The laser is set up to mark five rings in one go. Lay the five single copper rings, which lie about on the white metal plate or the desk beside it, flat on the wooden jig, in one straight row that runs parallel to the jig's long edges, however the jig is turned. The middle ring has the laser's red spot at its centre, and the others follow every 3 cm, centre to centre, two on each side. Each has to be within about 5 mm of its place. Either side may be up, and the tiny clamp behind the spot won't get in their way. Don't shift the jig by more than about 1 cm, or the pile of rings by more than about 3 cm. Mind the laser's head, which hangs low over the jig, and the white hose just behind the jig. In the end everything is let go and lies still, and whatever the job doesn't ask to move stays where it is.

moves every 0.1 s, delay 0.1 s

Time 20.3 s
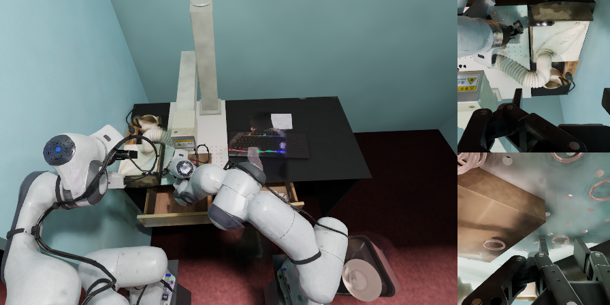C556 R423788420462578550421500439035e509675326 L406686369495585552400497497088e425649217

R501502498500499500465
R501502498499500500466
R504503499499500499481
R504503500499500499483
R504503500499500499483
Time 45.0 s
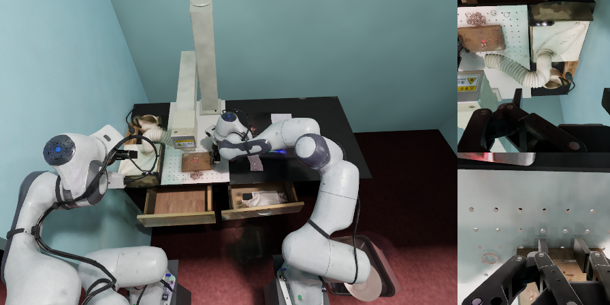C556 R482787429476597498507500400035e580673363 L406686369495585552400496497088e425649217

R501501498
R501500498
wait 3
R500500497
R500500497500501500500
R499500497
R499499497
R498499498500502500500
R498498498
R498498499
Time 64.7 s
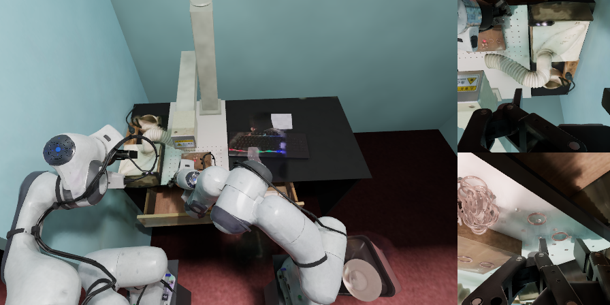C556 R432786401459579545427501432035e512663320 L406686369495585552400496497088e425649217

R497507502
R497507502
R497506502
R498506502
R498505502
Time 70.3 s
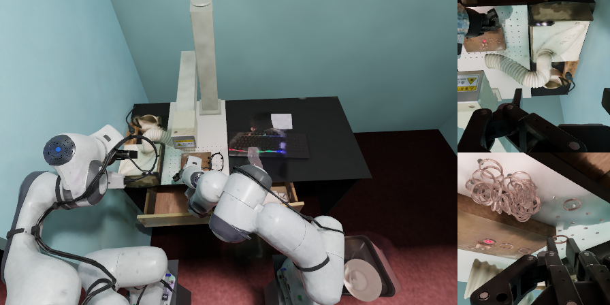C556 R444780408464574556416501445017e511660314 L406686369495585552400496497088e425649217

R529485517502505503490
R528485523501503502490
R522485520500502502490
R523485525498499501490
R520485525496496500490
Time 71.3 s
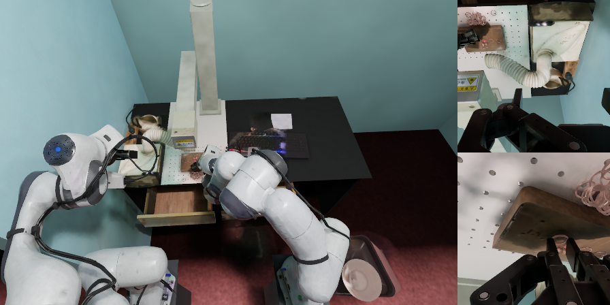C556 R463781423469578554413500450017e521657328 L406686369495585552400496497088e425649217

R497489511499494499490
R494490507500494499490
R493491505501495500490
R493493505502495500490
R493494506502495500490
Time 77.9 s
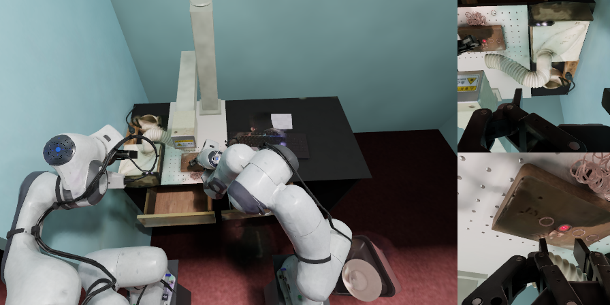C556 R462774421468580551415500447035e526651327 L406686369495585552400496497088e425649217

R503493458499502499500
R499492459499502499500
R499492469
R491492469499502499500
R484493469498502499500
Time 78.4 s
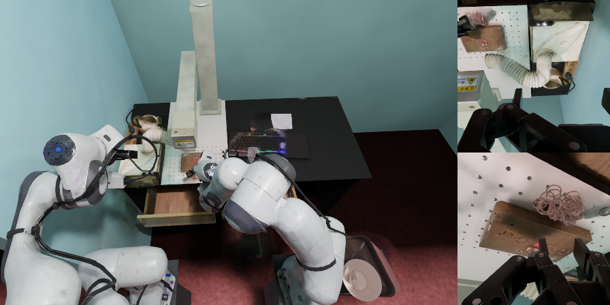C556 R460773405470581550414500449035e523646314 L406686369495585552400496497088e425649217

R485493476
R478496478499501499500
R473499481498501498500
R477499488
R475509501
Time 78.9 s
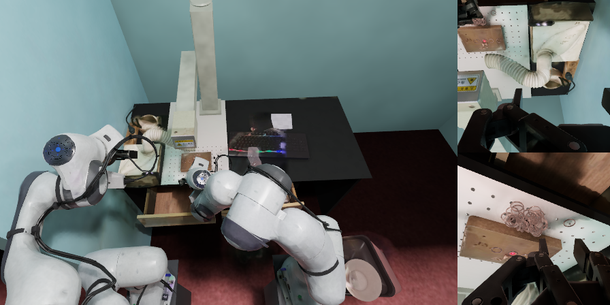C556 R453773394473584547413499451035e520645306 L406686369495585552400496497088e425649217

R476518513
R481522519
R484528523
R487530524
R489526523
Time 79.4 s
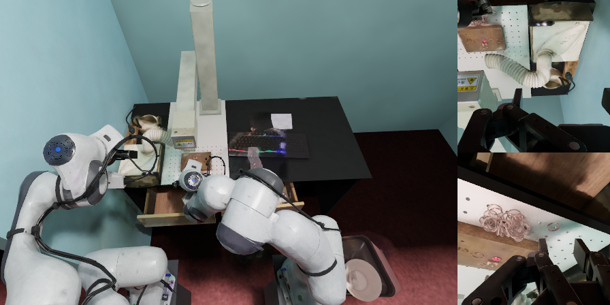C556 R446777393474585546413500451035e516649305 L406686369495585552400496497088e425649217

R490522521
R490518518
R491514515
R491513513
R492513513
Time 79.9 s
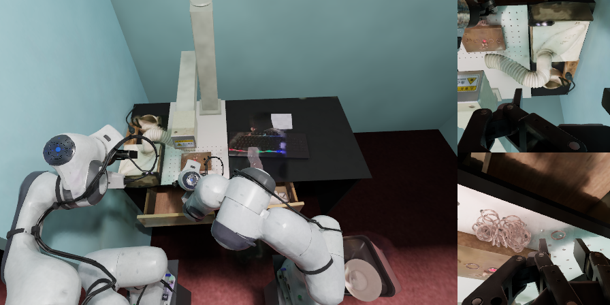C556 R445783397475585546412501452035e513655309 L406686369495585552400496497088e425649217

R493512512
R494512512
R494510511
R494509511
R494508510
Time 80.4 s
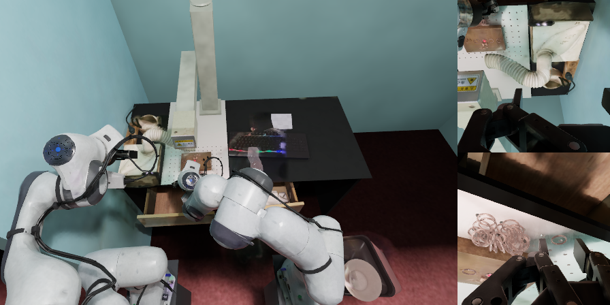C556 R444786398475585546412501452035e512657310 L406686369495585552400496497088e425649217

R495508510
R495507510
R495507510
R495507510
R495506510
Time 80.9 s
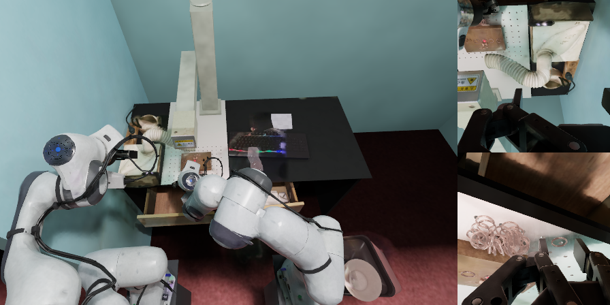C556 R444787398475585546412501452035e511658310 L406686369495585552400496497088e425649217

R495506510
R495505510
R496505508
R497504506
R498502503
hold
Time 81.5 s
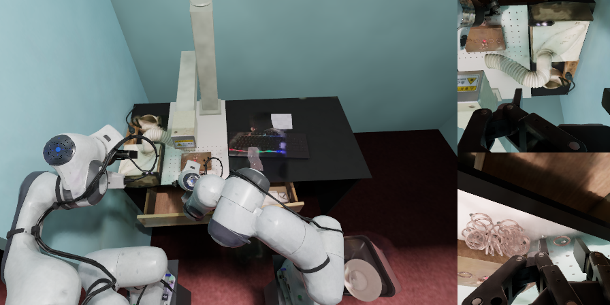C556 R443788401473584548413500451035e510660311 L406686369495585552400496497088e425649217

hold
R501501498
R501501498
R501501498
R501501498
R501501498
R501501498
R501501498
R501501498
R501501498
R501501498
R501501498
R502500498
R501500498
R501501498
R501500498
R502500498499500499465
R502500498499500499465
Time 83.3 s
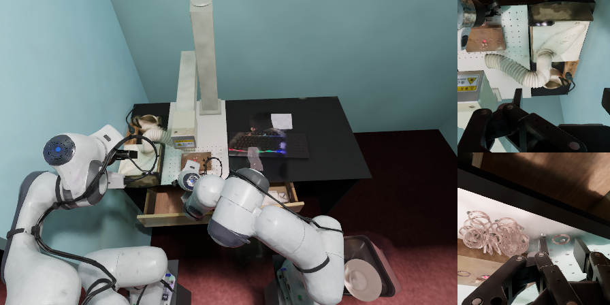C556 R442788401473583548413500451035e510660311 L406686369495585552400496497088e425649217

R502501498499500499466
R504501500499501499481
R505501501499501499483
R505501501499501499483
R505501501500501499483
R505501501
R505501501
R505501501
R505501501
R505501501
R505501501
R505501501
R505501501
R505501501
R505501501
R505501501
R505501501
R505495501
R505488501
R504480502503500500490
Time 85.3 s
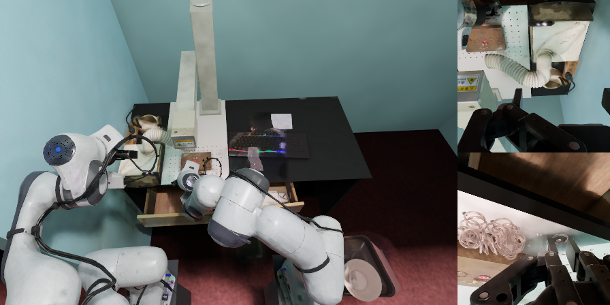C556 R441788400473584548413499451017e510660311 L406686369495585552400497497088e425649217

R503471503505500501490
R502465504507499503490
R500462504508499505490
R507461505509498506490
R514462506508498506490
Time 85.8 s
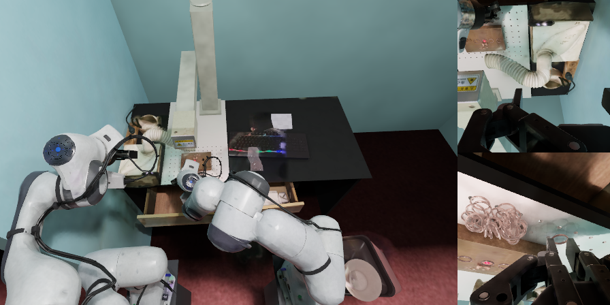C556 R441783401472581551413501451017e510658308 L406686369495585552400497497088e425649217

R527465508506497504490
R537468509504496502490
R545471510501495501490
R548474510499494501490
R545476509498494501490
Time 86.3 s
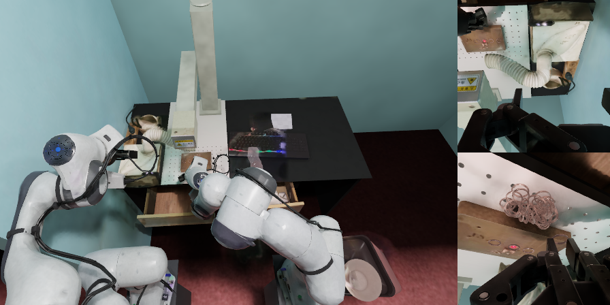C556 R452777405470578555414502450017e514653310 L406686369495585552400497497088e425649217

R541479515498493501490
R536482520498493501490
R530485522498493501490
R523490530499493502490
R515493534500493502490
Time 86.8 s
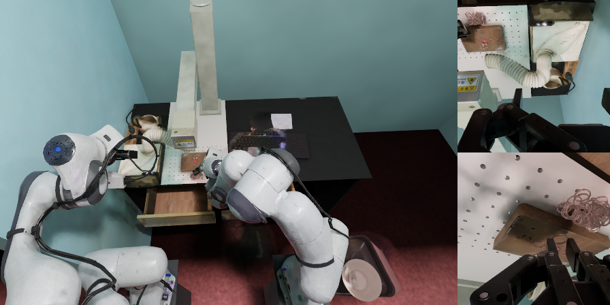C556 R468776412469581549416501445017e527647323 L406686369495585552400497497088e425649217

R507493533501494502490
R501496533501495501490
R496499530502496501490
R494502526502496501490
R492505522502496501490
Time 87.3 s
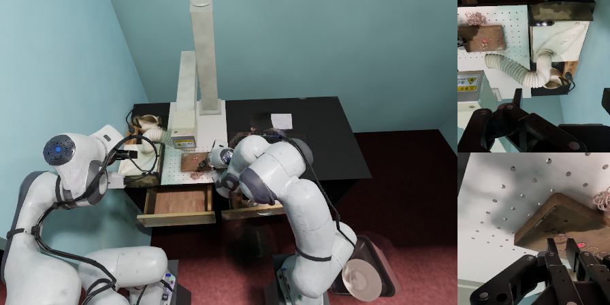C556 R473777422467582546418499442017e535648333 L406686369495585552400497497088e425649217

R491507519502496500490
R492505517502497500490
R493504515502497501490
R493503513502497501490
R495502512503497501490
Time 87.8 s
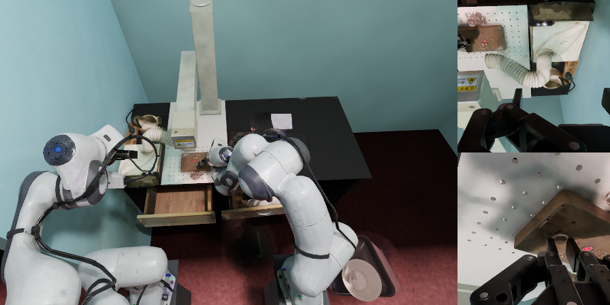C556 R471781425466582546419499442017e535652337 L406686369495585552400497497088e425649217

R496501511503498501490
R496499511503498501490
R496498510503498501490
R496497510503498501490
R496496510503498501490
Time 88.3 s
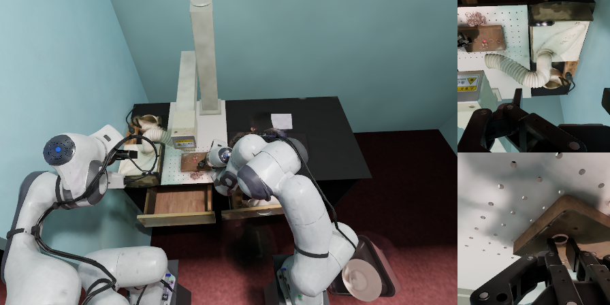C556 R471783425467583545419499442017e534654338 L406686369495585552400497497088e425649217

R496496510503498501490
R496497510503498501490
R497497510503498501490
R497497509503498501490
R497497509503498501490
R497497509503498501490
R497497509503498501490
R497497508503498501490
R498497506502498501490
R498497503
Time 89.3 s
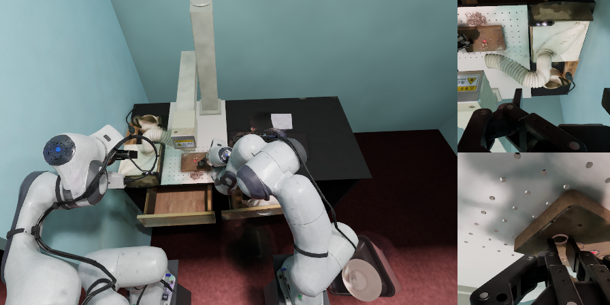C556 R470783427466582546420501440017e534655339 L406686369495585552400497497088e425649217

R499498501
R499497500
hold
hold
hold
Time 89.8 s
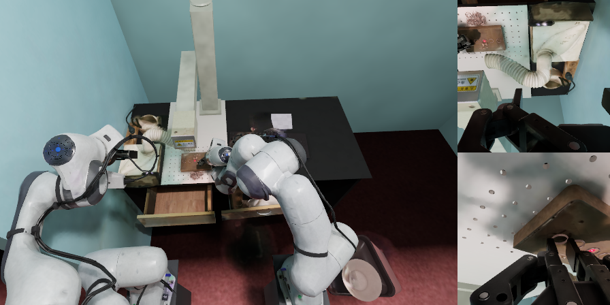C556 R469782428465581547421501439017e534655339 L406686369495585552400497497088e425649217

hold
hold
hold
R500499498
hold
hold
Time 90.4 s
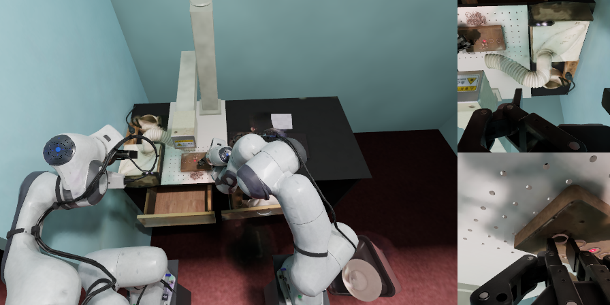C556 R470782428465581547420500440017e534655340 L406686369495585552400497497088e425649217

hold
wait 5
R501499499500500500518
R501499499500500500518
R501500499500500500518
R501500499500500500511
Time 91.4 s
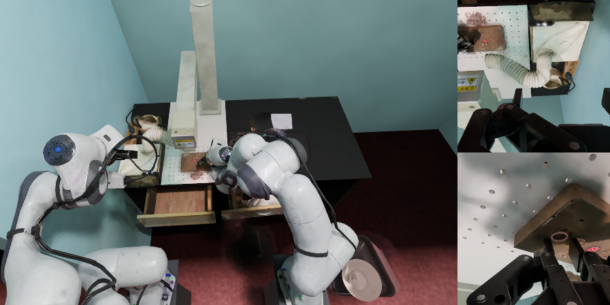C556 R469782428465581547420500440035e534655340 L406686369495585552400497497088e425649217

hold
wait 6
R500494500
R501488500
R502480498
R503475496
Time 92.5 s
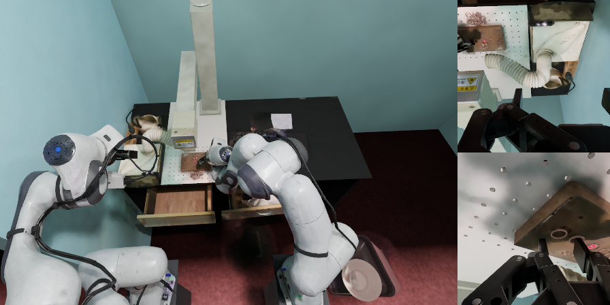C556 R469780428464581547420500440035e535653338 L406686369495585552400497497088e425649217

R509470488
R514468481
R519471473
R522476470
R520483473498500497500
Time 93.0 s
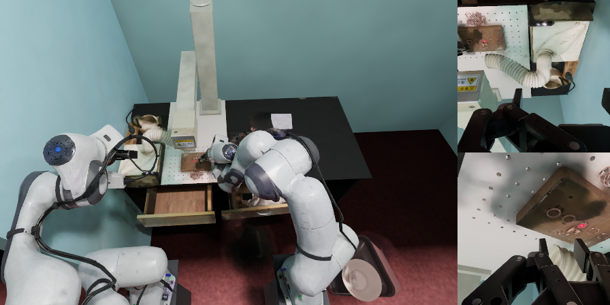C556 R473769423463580547420499440035e540645333 L406686369495585552400497497088e425649217

R519488476
R515491480
R512493484
R510494487
R507494490
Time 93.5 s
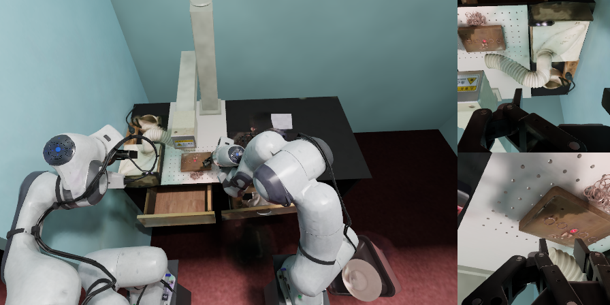C556 R479765415464581546420498440035e545638328 L406686369495585552400497497088e425649217

R506494492
R506494494
R505494494
R505494494
R504495497
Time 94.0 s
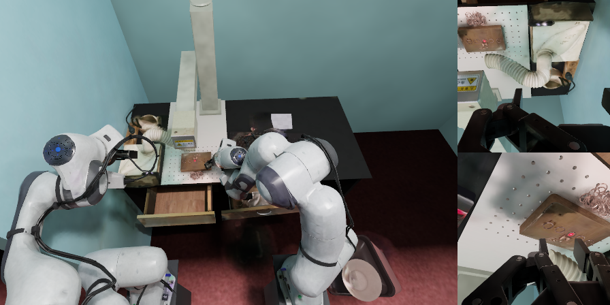C556 R481764413464582546420498440035e546636325 L406686369495585552400497497088e425649217

R502496499
R501497501
R500497502
R499497503
R499497503
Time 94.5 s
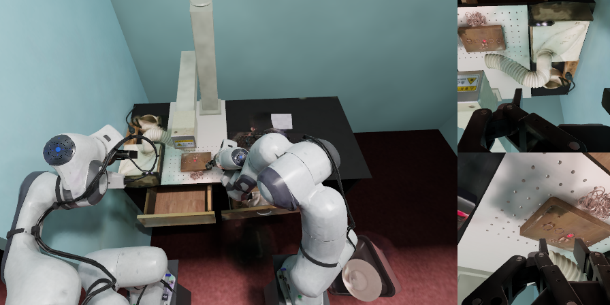C556 R482763411465582546420499440035e546635324 L406686369495585552400497497088e425649217

R499497503
R499498502
R500499502
R500500502
R500501502
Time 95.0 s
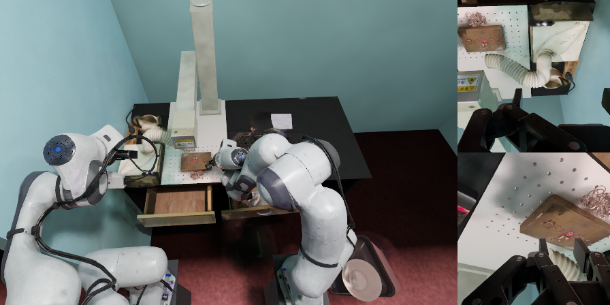C556 R482762412465581546421500439035e546635324 L406686369495585552400497497088e425649217

hold
hold
hold
hold
hold
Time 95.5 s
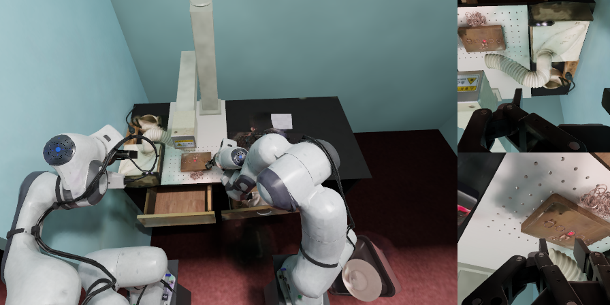C556 R482762412465581547420500440035e546635323 L406686369495585552400497497088e425649217

hold
hold
hold
hold
hold
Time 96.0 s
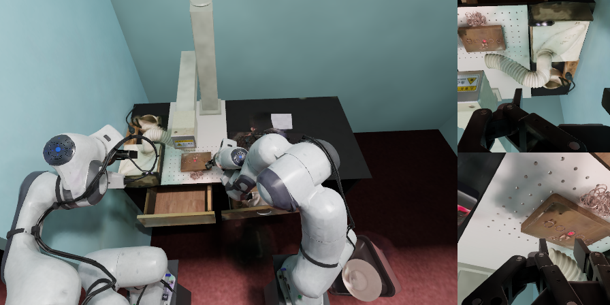C556 R482762412465581547420500440035e546635323 L406686369495585552400497497088e425649217

hold
hold
hold
hold
hold
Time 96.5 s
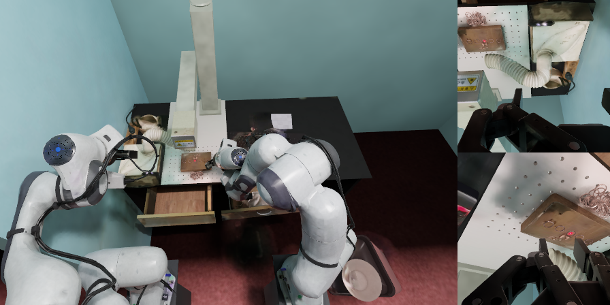C556 R482762412465581547420500440035e546635323 L406686369495585552400497497088e425649217

done
